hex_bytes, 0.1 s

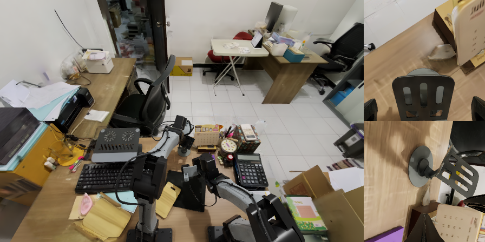R 80 755 396, -33 58 75, -21 -82 54, 0. L 28 735 514, 27 86 44, 86 0 -52, 85. Camera 849, 1 74 68, 100 -1 0

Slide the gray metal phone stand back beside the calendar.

800800800800800800FFF7FA800820800800800206
